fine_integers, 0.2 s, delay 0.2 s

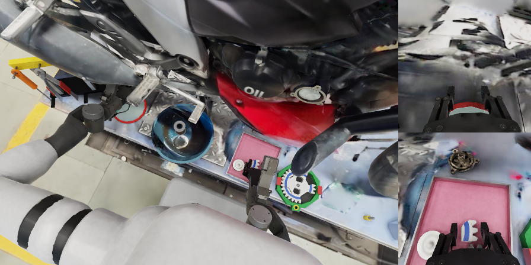R 331 -92 31, 76 10 -64, 14 -99 0, 38. L 442 453 34, 80 1 -59, 0 -100 -1, 42. Camera 106 39 904, 28 12 -95, 38 -92 0
33108,-9160,3076,-27886,-1932,-13053,3759,44244,45285,3373,-27966,-13,-14111,4180

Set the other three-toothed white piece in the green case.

33228,-9093,2456,-27895,-1935,-13049,0,44239,45292,3365,-27959,-25,-14113,4260
